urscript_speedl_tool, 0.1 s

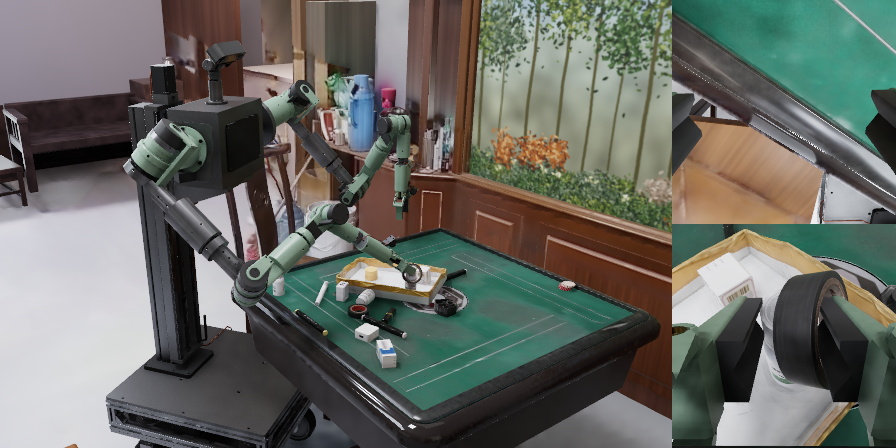R 209 762 1721, 76 58 31, 36 3 -93, 26. L 236 759 2164, 1 100 -4, -32 -4 -95, 75. Camera 866, 0 34 94, 100 0 0

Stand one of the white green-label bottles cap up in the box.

speedl(in_tool([-0.035, 0.009, 0.024, 0.00, -0.04, 0.00]), a=5) # right
rq_move(177) # right
speedl(in_tool([0.000, 0.000, 0.000, 0.00, 0.00, 0.00]), a=5) # left
rq_move(0) # left
